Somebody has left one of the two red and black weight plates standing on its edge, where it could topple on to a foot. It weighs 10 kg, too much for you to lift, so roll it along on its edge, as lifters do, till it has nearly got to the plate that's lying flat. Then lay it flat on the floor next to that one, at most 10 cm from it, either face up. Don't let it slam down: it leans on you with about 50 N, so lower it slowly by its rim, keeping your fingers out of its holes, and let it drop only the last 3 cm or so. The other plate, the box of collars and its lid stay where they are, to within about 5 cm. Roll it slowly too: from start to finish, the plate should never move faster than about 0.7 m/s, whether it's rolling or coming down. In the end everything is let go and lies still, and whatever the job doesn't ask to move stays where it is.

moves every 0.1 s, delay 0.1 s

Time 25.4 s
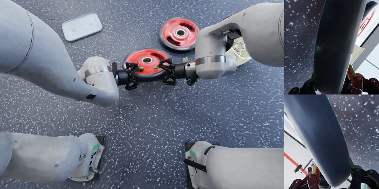C571 R512652336417552519527568431067e570516263 L497653335574554539509433574069e431514264

R497503498505500502490 L503500498506499499490
R497503497505500502490 L503500498506500499490
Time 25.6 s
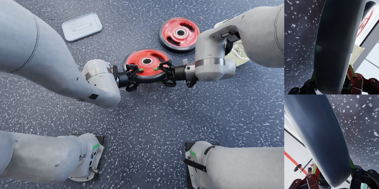C571 R512654335416551520527570434067e571517265 L497655335574553542509431571069e431514266

R497502498505500502490 L503500498506500498490
R497502498505500502490 L503499498505500498490
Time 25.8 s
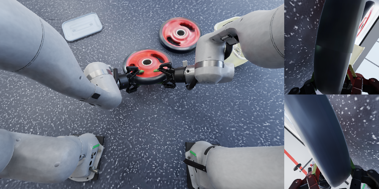C571 R513656334416550522526573437067e571518266 L497657334574551544509428569069e431515268

R497501498505500502490 L503499498505500499490
R497501498504499502490 L503499499505499499490
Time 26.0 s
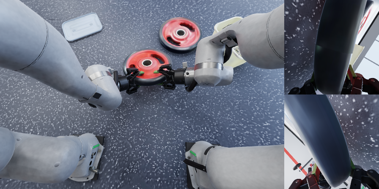C571 R513658333416549524526575439067e571518268 L497658333574550545510426566069e432516271

R497501499504499502490 L503498499505500499490
R497501498504499502490 L503499499505500498490
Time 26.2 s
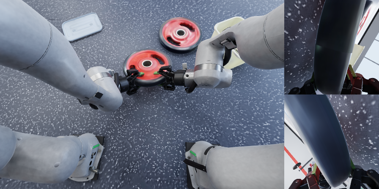C571 R513659333416548525526576441067e571519270 L497660333573549547510424564068e432517272

R497500499504500502490 L503498499505500499490
R497500499504500502490 L503498499505500499490
